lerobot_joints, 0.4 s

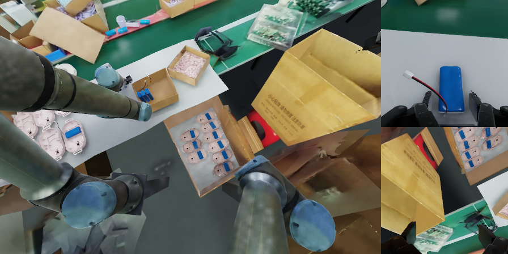R joints 44 -127 110 -95 -70 -40, 374 -368 436, 49 0 -87, 2 100 1, 88. L joints 79 -62 133 -187 -64 -222, 556 458 9, 46 36 -81, 61 -79 0, 56. Camera 110 5 646, 32 5 -95, 7 -100 -3
{"right_j1.pos": 43.8, "right_j2.pos": -127.2, "right_j3.pos": 110.4, "right_j4.pos": -95.3, "right_j5.pos": -69.9, "right_j6.pos": -39.9, "right_grip.pos": 100, "left_j1.pos": 79.2, "left_j2.pos": -61.8, "left_j3.pos": 132.9, "left_j4.pos": -186.9, "left_j5.pos": -64.0, "left_j6.pos": -221.8, "left_grip.pos": 64}

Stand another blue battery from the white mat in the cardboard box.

{"right_j1.pos": 43.8, "right_j2.pos": -127.2, "right_j3.pos": 110.4, "right_j4.pos": -95.3, "right_j5.pos": -69.9, "right_j6.pos": -39.9, "right_grip.pos": 100, "left_j1.pos": 79.3, "left_j2.pos": -62.4, "left_j3.pos": 132.8, "left_j4.pos": -186.5, "left_j5.pos": -64.3, "left_j6.pos": -221.2, "left_grip.pos": 2}
